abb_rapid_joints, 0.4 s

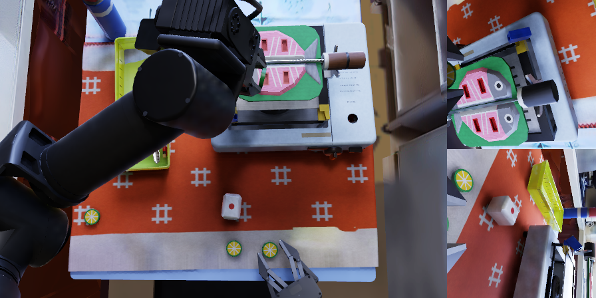R joints -5 -46 97 -92 -21 -32 -52, 164 -74 39, 80 47 -38, 51 -86 0, 43. L joints -47 15 -57 -98 145 -49 90, 466 -25 248, 5 -36 -93, 96 -22 14, 33. Camera 230 11 843, 19 2 -98, 1 -100 -2
T_ROB_R: MoveAbsJ [-5.0,-45.6,97.3,-92.4,-21.2,-31.9,-51.6], vmax, fine, tool0;
T_ROB_R: g_MoveTo 43.1;
T_ROB_L: MoveAbsJ [-46.6,14.7,-56.7,-98.5,144.5,-48.8,89.7], vmax, fine, tool0;
T_ROB_L: g_MoveTo 32.8;

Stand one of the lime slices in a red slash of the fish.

T_ROB_R: MoveAbsJ [-4.9,-45.5,97.3,-92.3,-21.2,-32.0,-51.5], vmax, fine, tool0;
T_ROB_R: g_MoveTo 43.7;
T_ROB_L: MoveAbsJ [-53.9,2.5,-59.9,-80.4,150.7,-60.9,84.4], vmax, fine, tool0;
T_ROB_L: g_MoveTo 0.0;
